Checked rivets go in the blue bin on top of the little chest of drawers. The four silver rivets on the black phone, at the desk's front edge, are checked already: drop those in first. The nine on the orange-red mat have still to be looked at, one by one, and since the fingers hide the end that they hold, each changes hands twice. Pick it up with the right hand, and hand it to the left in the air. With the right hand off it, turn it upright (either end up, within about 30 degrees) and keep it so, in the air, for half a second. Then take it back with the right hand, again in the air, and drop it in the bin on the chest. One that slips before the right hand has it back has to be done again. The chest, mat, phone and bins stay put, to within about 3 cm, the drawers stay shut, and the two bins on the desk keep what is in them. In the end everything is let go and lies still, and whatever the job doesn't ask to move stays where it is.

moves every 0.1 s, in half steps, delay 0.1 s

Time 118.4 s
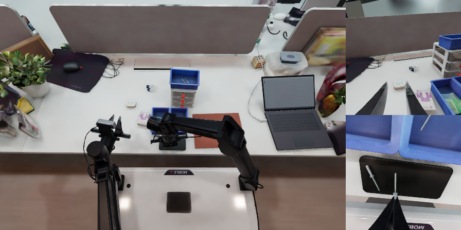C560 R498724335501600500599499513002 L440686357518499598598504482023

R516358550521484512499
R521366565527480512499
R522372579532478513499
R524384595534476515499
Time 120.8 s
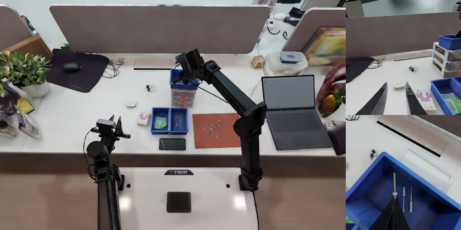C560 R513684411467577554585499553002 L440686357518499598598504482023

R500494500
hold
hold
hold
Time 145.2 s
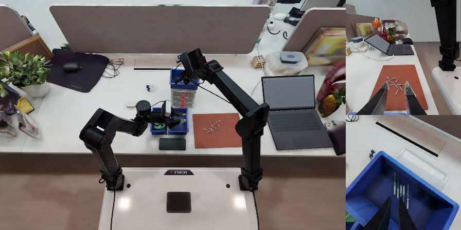C560 R516681410467577555585499552013 L517691356600502499499498400022

R559454419483508498500
R576486396472514494500
R581518391465516492500
R579548391461518491500
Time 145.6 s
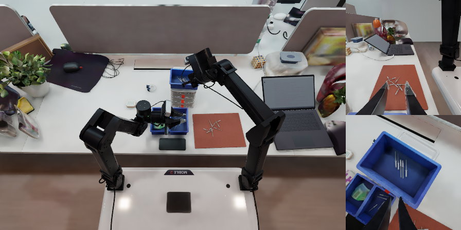C560 R526675394471583548588503547013 L517691356600502499499498400022

R578556394461520491500
R571566399460522489500
R568574404460522489500
R564586411460524487500
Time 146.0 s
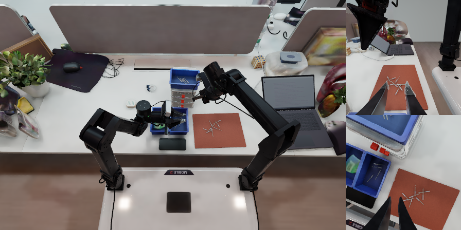C560 R540686375483594530594506534013 L517691356600502499499498400022

R559592417462524486500
R550604425466522485500
R546610434470520486500
R533604455477518489500
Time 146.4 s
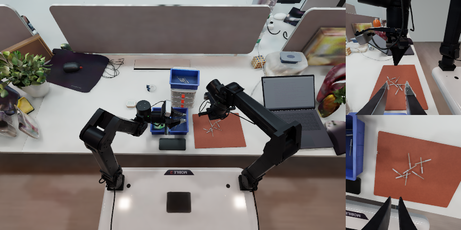C560 R552708357497600506598502518013 L517691356600502499499498400022

R524596470484514491500
R513570485491508496500
R508546492
R504522499
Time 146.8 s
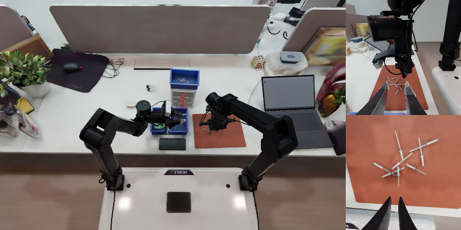C560 R555721354500600500599500512013 L517691356600502499499498400022

R503510495
R503504495
R504504493
R504504493
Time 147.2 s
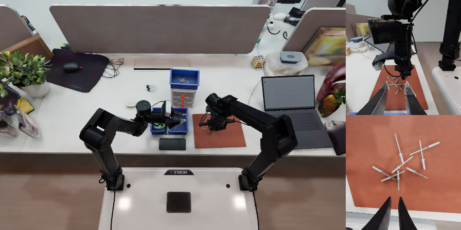C560 R555723354500600500599500512013 L517691356600502499499498400022

R504504493
R504502493
R503502493
R501502496
hold
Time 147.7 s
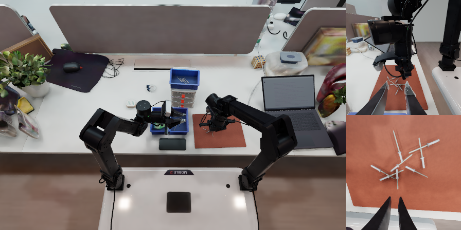C560 R555723353500600499599500511013 L517691356600502499499498400022

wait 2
R500510500
R500522500
R499532502
R497536505
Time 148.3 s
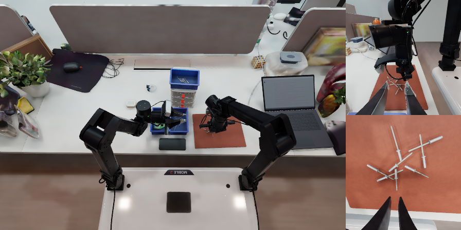C560 R556727353501600498599499512013 L517691356600502499499498400022

R497534505
R497530505
R497520507
R497514507
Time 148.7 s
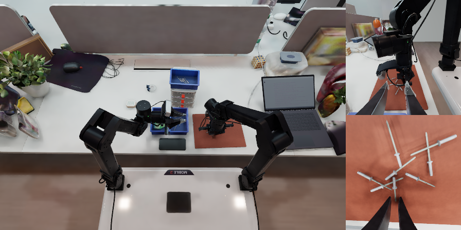C560 R556732352501600498599499512013 L517691356600502499499498400022

R497506505502500500486
R499504504502498500487
R501504504
R501502504
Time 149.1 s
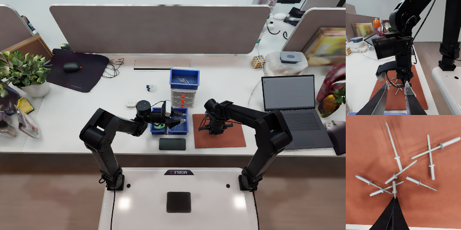C560 R555733353501600498599500511001 L517691356600502499499498400022

R500486502
R500468502
R498432499501504520500 L516500498475500500500
R495406495502506543500 L533500499452500499500
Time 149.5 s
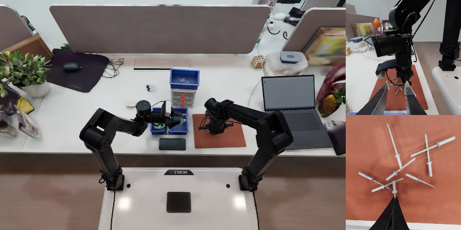C560 R555729353499600498599501511001 L517692356600502499499496400022

R491402490499508560500 L556498501416500501500
R487406487499506568500 L570496502389498501500
R484410483496504573500 L579498502373498503500
R481410480496504573500 L579498502367496504500
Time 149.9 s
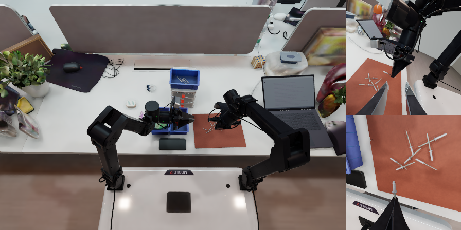C560 R555712352462593500593538503001 L529692355600501497498445416022

R480412478496502564500 L577498503369496504500
R480412478497502558500 L575498503373496503500
R484432483499500541500 L556500503402496502500
R487448489500498529500 L538498505431498502500
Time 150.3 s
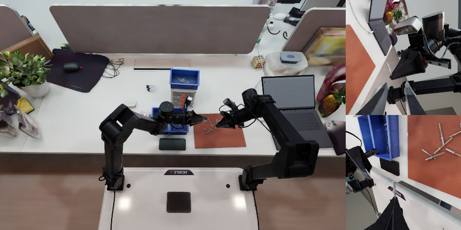C560 R553697349431572500572569497001 L543692355600502498501402479022

R493470496502498516500 L518498506463498500500
R496482499502498510500 L507496504485498499500
R496490499 L503496503
R494490499 L502496501
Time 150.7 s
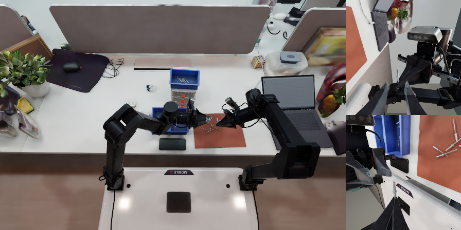C560 R552693348425566500566575497001 L546693355600502498502400502022

R494490501 L502494501
R496490501 L503494503
R496492501 L502494501
R498496500 L500496502
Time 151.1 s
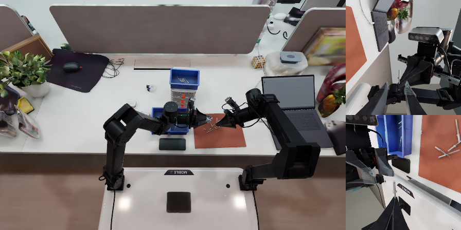C560 R552692348424565500565576498001 L546692355600502499502400502022

hold
hold
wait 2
L510498500
L523498501
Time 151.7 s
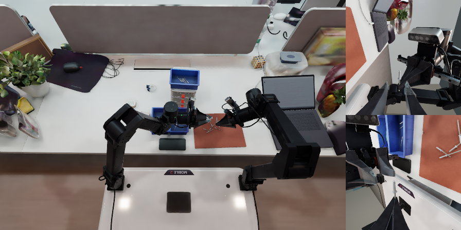C560 R551692348424565500565576498001 L547691356600501499501400501022

L535502500
L539506499
L531506499
L520506499
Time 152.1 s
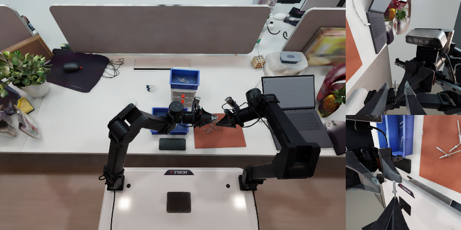C560 R551692348424565500565576498001 L553691356600501499501400501022

L510506500497500503478
L504506499497500503478
L502506500499500502492
hold
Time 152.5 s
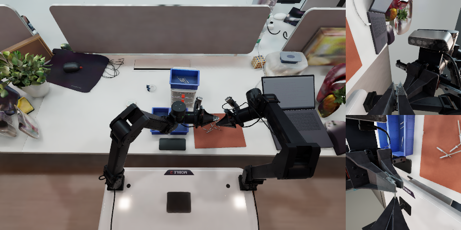C560 R551692348423564500564577498001 L555692356600502499502400502003

R500502500500500498522
R502502500500500498522
R513500501513498503514
R523500501527494508500
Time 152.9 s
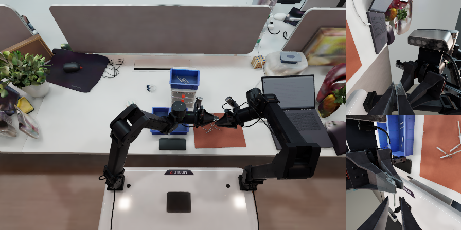C560 R552692348423564501564577499020 L555691356600502499502400502002

R525500502557488514500 L500502500523500501499
R524500507582484516500 L500502500545500500499
R519504512597484510500 L500500500582500499499
R514508515600486506500 L500498500608500497499
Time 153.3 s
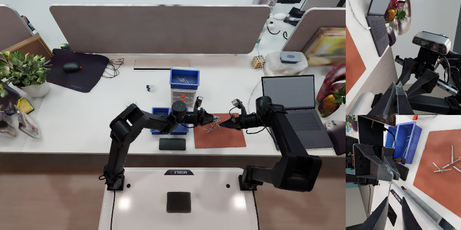C560 R557693348419555518558575531021 L555692356600502499502401483002

R506510519602492497500 L500498500621500499499
R503510520601496491500 L500498500625500498499
R499508523597502484500 L500498500627500497499
R497508523594506478500 L498494500627500497499
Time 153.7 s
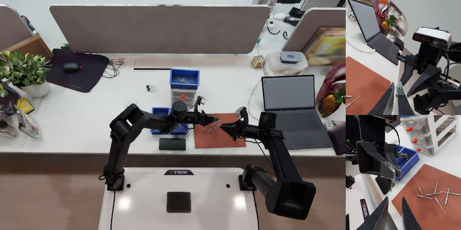C560 R558698349419538545558540571021 L555693356600503499501438422002

R499502523569510480500 L498494500604500496499
R501498520548510485500 L500494498582500497499
R501496514525506492500 L500494498547500497499
R502496510510504498500 L498494499520500499499
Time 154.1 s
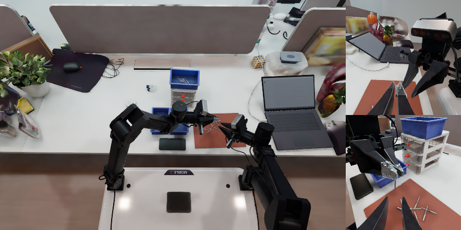C560 R558700351424526560563504578021 L555693356600503499499492400002

R504494507 L498494500508500498499
R503498503 L498494500
L498496500
L498496500
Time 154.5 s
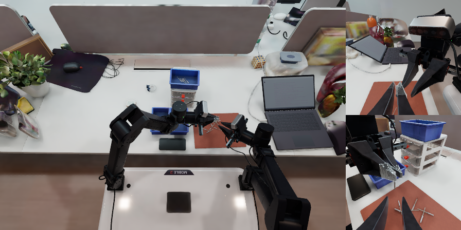C560 R558699352425525561563501577021 L555692356600503499499498400002

R501498504 L498496500
hold
hold
hold
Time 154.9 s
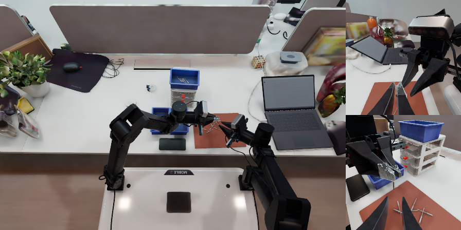C560 R558699352426524562564501577021 L555692356600502499499498400002

hold
R491504504
R482506510
R473508517
R470508519
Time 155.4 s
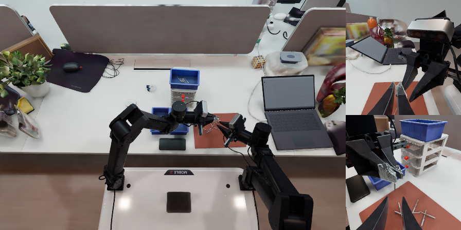C560 R555700353425525561563501577021 L555692356600502499499498400002

R477504518
R487500513
R494498508502502500478
R499498504502500500478
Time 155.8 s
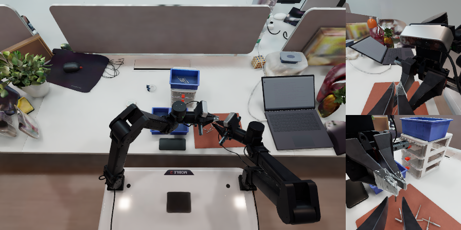C560 R551702356425525562564501577015 L555692356600502499499498400002

R500498502500500500492
hold
L500500500500500500521
L500500500500500500521
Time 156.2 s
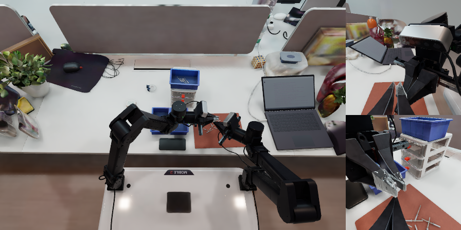C560 R551702356426525562564501577001 L555692356600502499499498400005

L465500500498500500513
L429502502
R494486510500502498500 L388500505
R490470519497504495500 L366500505
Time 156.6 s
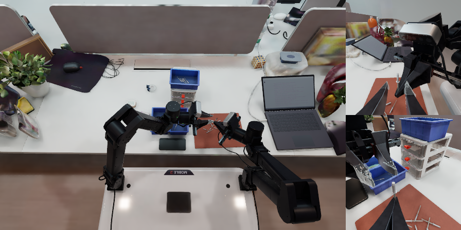C560 R551701356425525562564501577001 L545692356600502499499498400021

R478446548489514486500 L373500501
R467432571479520478500 L387500498
R463434589471528472500 L423502495
R462446593464532469500 L452502495
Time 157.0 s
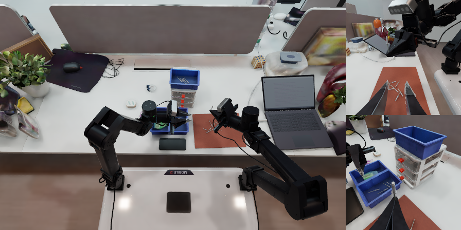C560 R544687367432536564569499573001 L522691357600501500500498400021

R459460598460534470500 L479504497
R458464600460534470500 L493504497
R456478603461532472500 L500504498
R455488605461530474500 L500504498
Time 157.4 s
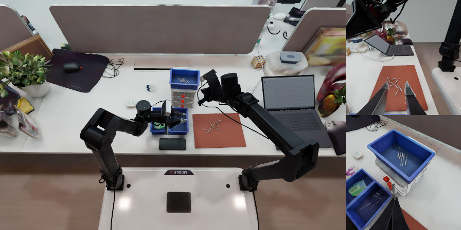C560 R532675391456564563582500557001 L517691356600501499499498400021

R459514596471522480500 L500504498
R464532582478516487500
R478534554488510493500
R489526531495506497500
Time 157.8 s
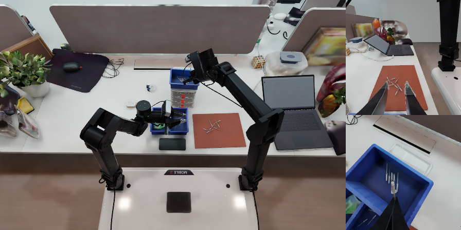C560 R524678407467576557587500550001 L517691356600501499499498400021

R497510513
R499500506
R503496503
R503496503
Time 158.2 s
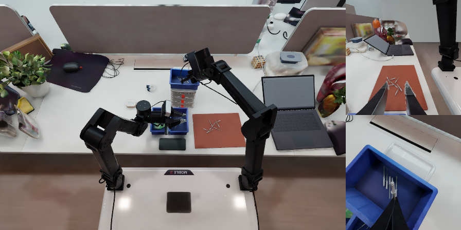C560 R523681410469577556587500549001 L517691356600501499499498400021

R503498503
R503498503
hold
hold
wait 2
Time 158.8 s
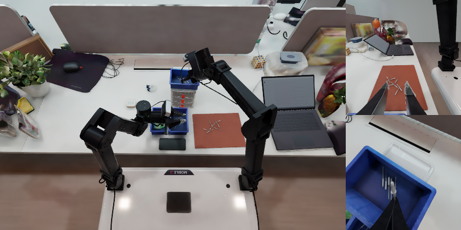C560 R523680410469577557588500548001 L517691356600501499499498400021

hold
R500498500500500500514
R500498498500500500514
R507484494500500500509
R514470489
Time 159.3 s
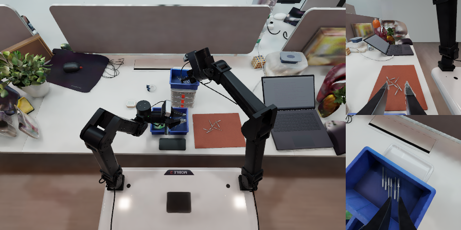C560 R523680410469576557588500548012 L517691356600501499499498400021

R547464462498484482500
R576464439494466466500
R593494425492450455500
R594528421490440449500
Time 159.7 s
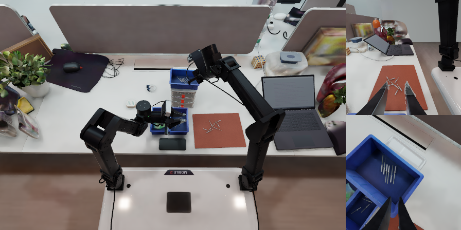C560 R535673402473582551578487561013 L517691356600501499499498400021

R585558423486430448500
R578566430484426448500
R569574435481422453500
R566578438480418457500
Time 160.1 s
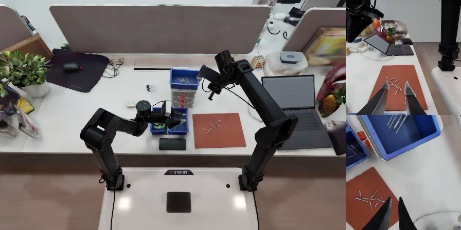C560 R549683390482592535544475586013 L517691356600501499499498400021

R558586441477416462500
R557590446476416467500
R548598452475420471500
R545608457473422473500
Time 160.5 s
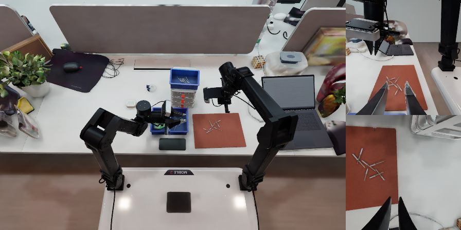C560 R561700381492599515492484598013 L517691356600501499499498400021

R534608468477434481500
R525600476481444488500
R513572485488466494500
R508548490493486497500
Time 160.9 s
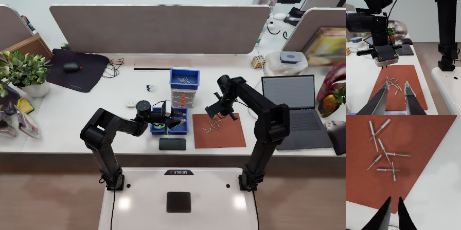C560 R567720375500600500453500588013 L517691356600501499499498400021

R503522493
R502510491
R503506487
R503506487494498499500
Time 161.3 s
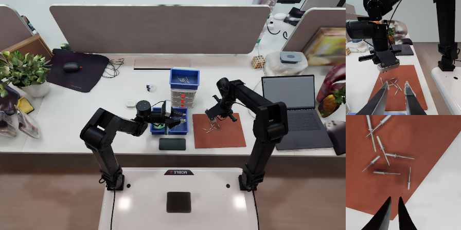C560 R567723376500600501452500588013 L517691356600501499499498400021

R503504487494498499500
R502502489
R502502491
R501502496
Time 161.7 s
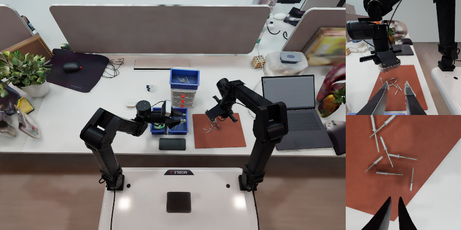C560 R567723375501600499451502587013 L517691356600501499499498400021

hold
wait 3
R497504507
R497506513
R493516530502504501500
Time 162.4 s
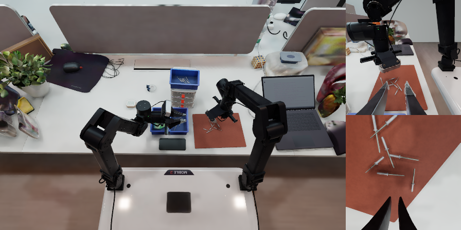C560 R567724375501600498451503587013 L517691356600501499499498400021

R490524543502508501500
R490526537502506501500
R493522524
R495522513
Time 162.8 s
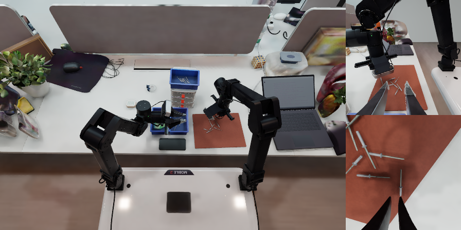C560 R566729380501600497453503588013 L517691356600501499499498400021

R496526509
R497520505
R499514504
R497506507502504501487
